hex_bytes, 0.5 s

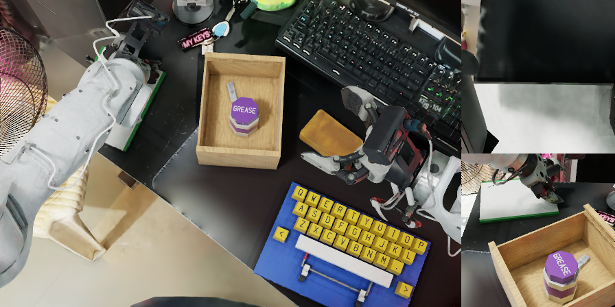R 129 773 254, -84 10 53, 53 0 85, 105. L -184 1044 480, 1 77 64, 86 32 -40, 64. Camera 1079, 0 97 26, 100 0 0

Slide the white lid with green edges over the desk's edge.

8008008008008008001F67907B88BF8B17986566FE
